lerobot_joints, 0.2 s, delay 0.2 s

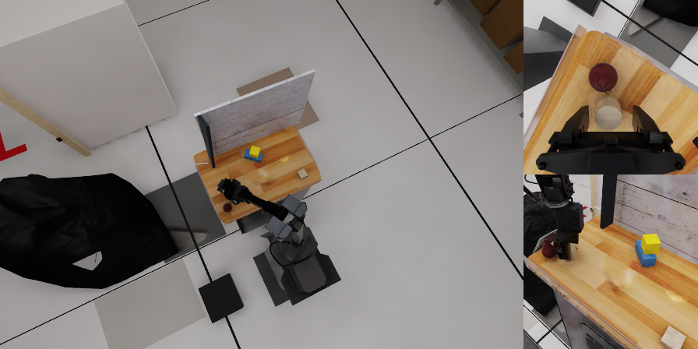R joints 27 9 33 -4 48 90, 249 118 30, 1 1 -100, 86 51 1, 52. Camera -10 154 1151, 24 -14 -96, -44 -90 2
{"j1.pos": 27.2, "j2.pos": 9.1, "j3.pos": 33.1, "j4.pos": -4.1, "j5.pos": 48.0, "j6.pos": 90.0, "grip.pos": 93}

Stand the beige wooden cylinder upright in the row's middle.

{"j1.pos": 27.3, "j2.pos": 10.9, "j3.pos": 33.9, "j4.pos": -4.2, "j5.pos": 46.1, "j6.pos": 90.3, "grip.pos": 18}
